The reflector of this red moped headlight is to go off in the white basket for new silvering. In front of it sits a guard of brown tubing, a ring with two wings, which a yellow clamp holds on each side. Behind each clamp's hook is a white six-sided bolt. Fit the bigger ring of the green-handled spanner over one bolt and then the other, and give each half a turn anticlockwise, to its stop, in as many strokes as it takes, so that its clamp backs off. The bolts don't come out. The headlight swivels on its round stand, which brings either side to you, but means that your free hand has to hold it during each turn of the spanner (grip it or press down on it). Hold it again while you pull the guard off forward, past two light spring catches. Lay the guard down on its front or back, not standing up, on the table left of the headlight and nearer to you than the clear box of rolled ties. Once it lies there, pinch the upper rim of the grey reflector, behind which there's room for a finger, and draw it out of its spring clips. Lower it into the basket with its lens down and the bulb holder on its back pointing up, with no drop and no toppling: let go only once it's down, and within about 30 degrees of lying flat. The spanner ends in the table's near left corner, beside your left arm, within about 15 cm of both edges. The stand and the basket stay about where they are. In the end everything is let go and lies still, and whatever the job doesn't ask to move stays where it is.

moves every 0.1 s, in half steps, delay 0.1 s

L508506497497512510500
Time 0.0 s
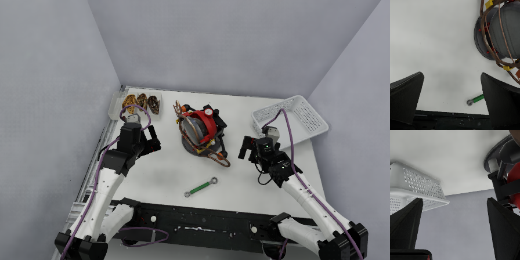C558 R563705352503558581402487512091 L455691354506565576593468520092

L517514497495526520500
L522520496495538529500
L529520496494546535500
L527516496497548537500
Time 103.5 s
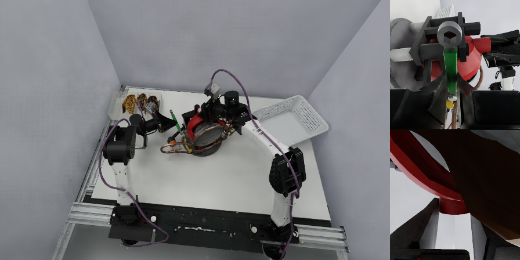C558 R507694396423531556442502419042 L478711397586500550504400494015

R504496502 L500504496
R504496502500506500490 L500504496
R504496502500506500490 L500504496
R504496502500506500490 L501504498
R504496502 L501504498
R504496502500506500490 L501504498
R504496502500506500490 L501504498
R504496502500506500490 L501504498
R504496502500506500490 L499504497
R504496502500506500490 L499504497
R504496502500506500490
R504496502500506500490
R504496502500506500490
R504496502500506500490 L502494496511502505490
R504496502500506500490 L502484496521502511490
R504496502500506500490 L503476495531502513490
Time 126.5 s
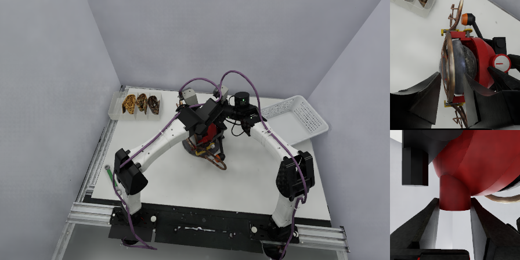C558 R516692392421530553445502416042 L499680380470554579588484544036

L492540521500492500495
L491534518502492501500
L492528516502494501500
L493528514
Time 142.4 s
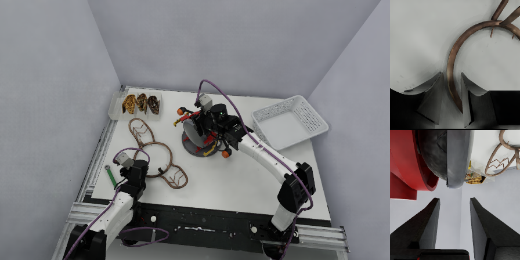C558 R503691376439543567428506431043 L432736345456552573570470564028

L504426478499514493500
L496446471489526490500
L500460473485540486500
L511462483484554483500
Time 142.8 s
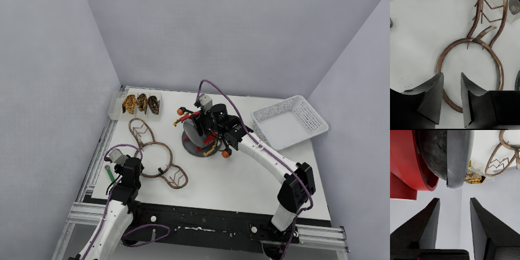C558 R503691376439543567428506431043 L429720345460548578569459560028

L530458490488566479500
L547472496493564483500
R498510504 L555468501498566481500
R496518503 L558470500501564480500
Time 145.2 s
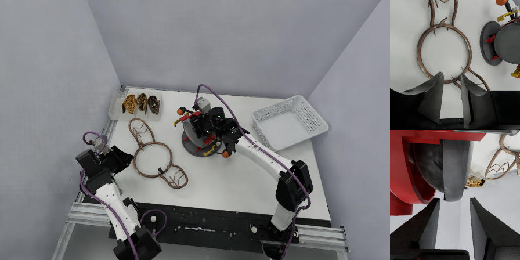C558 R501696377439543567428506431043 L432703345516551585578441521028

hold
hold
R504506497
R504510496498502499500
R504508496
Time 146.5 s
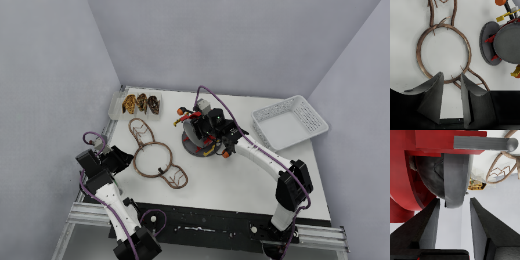C558 R502699377441545567427506432043 L432703345516551585578441521028

R500490500
R500492500
R500492500
R500492500
R501484498
R501480498
R501480498502500501460
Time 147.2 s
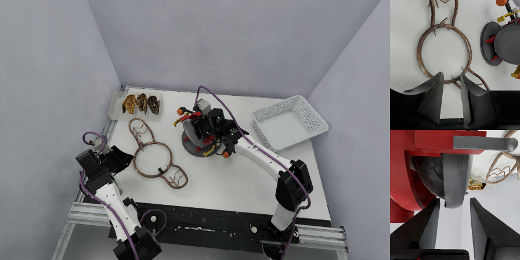C558 R502699377441545567427506432043 L431703345515551584578441522028

R501480498502500501460
R501480498501500503472
R500484496501498503477
R500484496501498503477
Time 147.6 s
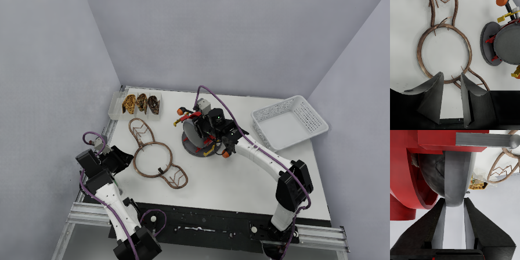C558 R502698377442544568426507433025 L431703345515551584578441522028

R500484496501498503477
R500484496
R500486496
R500486496
R499486497
R499486497
R499486497
R499486497
R498488499
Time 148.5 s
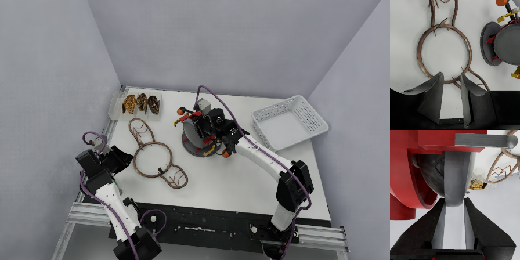C558 R503698377441545567427506432025 L431703345515551585578441522028

R498488504
R498490504
R498490504
R498490504
R498490504
R498490504
R498490504
R498490504
R498490504
R498490504
R489490495509500496490
R479490487514500489490
R470492479520500483490
R464494473524500479490
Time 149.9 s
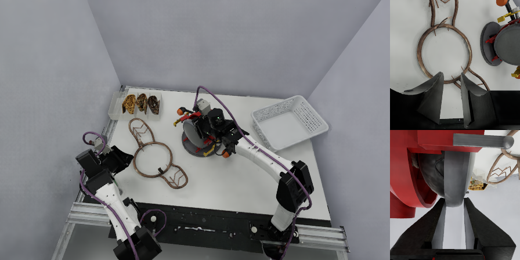C558 R502698376444545569427512433025 L431703345515551585578441522028

R457492465523500480490
R453490461521500484490
R451480460519500485490
R459470466518504487490
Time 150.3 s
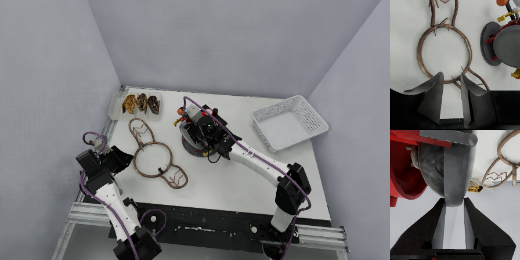C558 R493698366443546569432522430025 L431703345515551585578441522028

R469450478520510487490
R472432488521514490490
R470422487517514493490
R466422483514514494490
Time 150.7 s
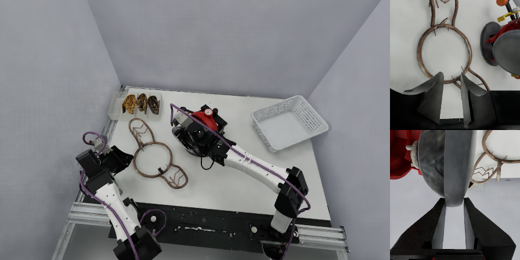C558 R487688360443543570434526430025 L431703345515551585578441522028

R479460494509514491490
R491504509505514489490
R502548523501514485490
R506568528500514482490
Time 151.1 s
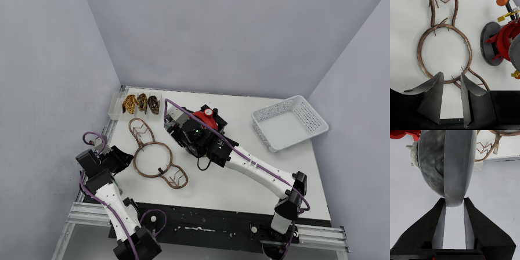C558 R483675355441538571433526430025 L431703345515551585578441522028

R505562530502514483490
R500554531504514487490
R499548529504512488490
R500536522504510493490
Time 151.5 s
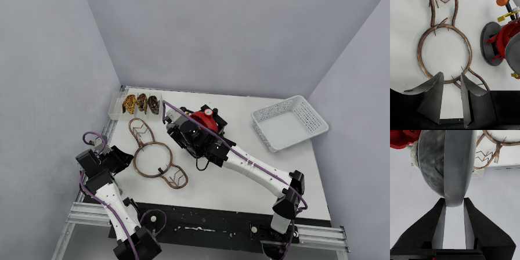C558 R483681357446543573432529433025 L431703345515551585578441522028

R502514514504506497490
R503494508506502501490
R502484505
R501486503
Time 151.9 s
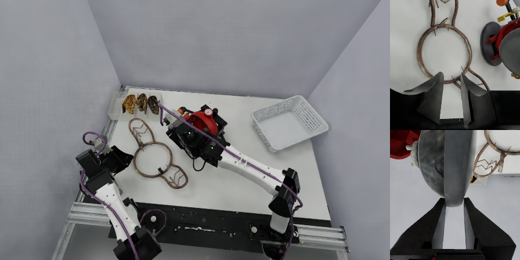C558 R483684359449542575431531435025 L431703345515551585578441522028

R503492499
R504494497
R504496497
R504496497
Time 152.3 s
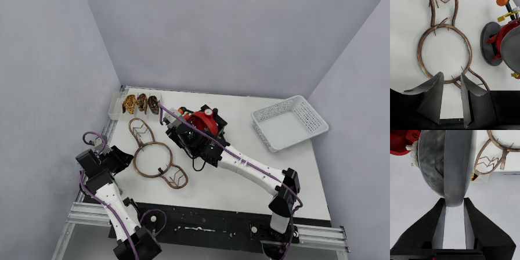C558 R483684360449541575431532435025 L431703345515551585578441522028

R504496497
R504496497
R504496497
R504496497
R504496497
R504496497
R504496497
R504494497
R502494496
R502494496
R502494496
R500494496
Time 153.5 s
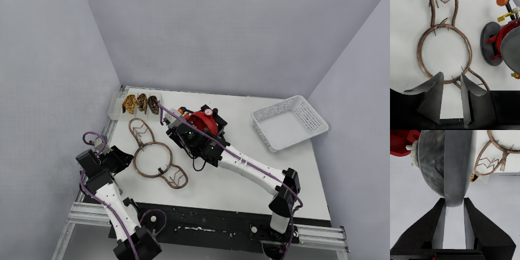C558 R484684360449542575431532435025 L431703345515551585578441522028

R499496497
hold
R496504498
R498504499
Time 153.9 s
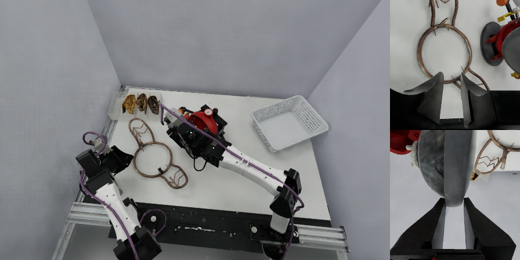C558 R484683359448542575431531435025 L431703345515551585578441522028

R498504499
R498504499
R507470472496502498490
R517436444496502496490
R540402424496506494490
R558366415501508498490
R553384435505510503490
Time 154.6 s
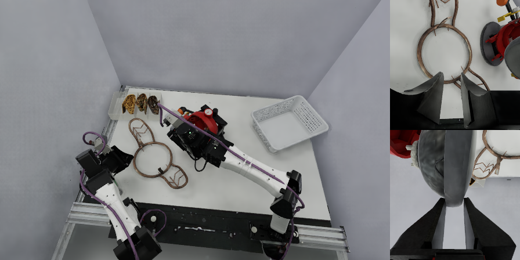C558 R487677351449547572434532432025 L431703345515551585578441522028

R580396462510516503490
R598418484511522501490
R606456502508524493490
R610478517506526487490
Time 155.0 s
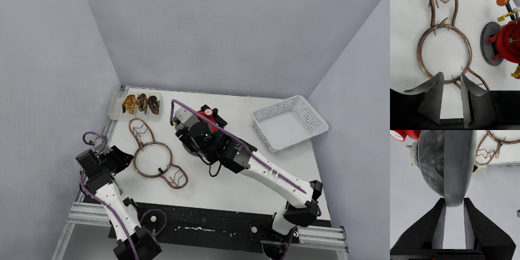C558 R497660344449541576430532436025 L431703345515551585578441522028

R613498530505528485490
R582514528502524483490
R574530526501522480490
R572534525500520478490
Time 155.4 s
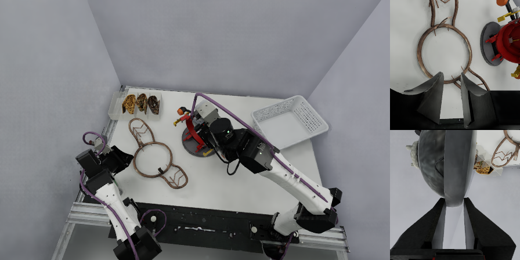C558 R512657347458540581425535444025 L431703345515551585578441522028

R585538527500520478490
R572524525503518481490
R578520523503520481490
R578522523502520479490
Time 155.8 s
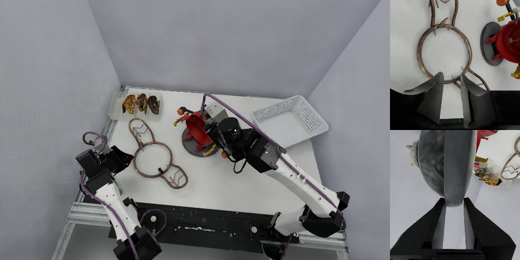C558 R523661350466543583424539449025 L431703345515551585578441522028

R589534524501522476490
R573534523500518478490
R577534521499520475490
R577530521498520477490
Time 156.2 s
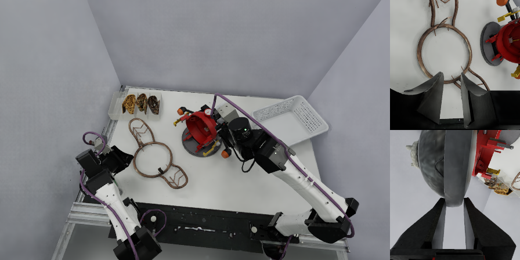C558 R534664351474546585423543454025 L431703345515551585578441522028

R589536522497522474490
R575534520496520476490
R578532519497520474490
R579532517497520474490
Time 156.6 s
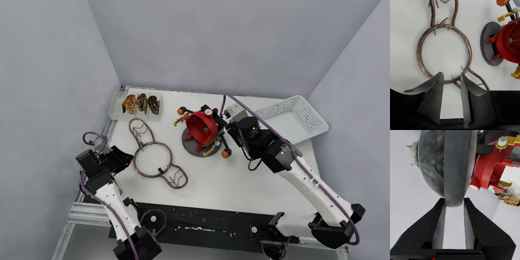C558 R545666353483548586422547459025 L431703345515551584578441522028

R594538518495522470490
R576530518496520476490
R577520525497520474490
R579516530497520474490
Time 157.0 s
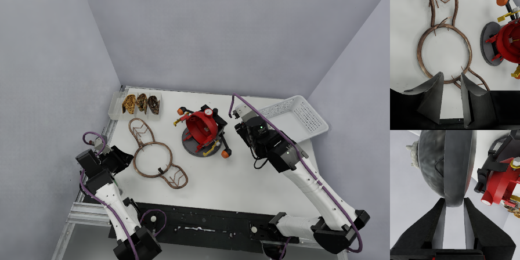C558 R556669355493549587422552465025 L431703345515551584578441522028

R593520538494524472490
R574518530495520475490
R565518539494518477490
R562522551494516477490
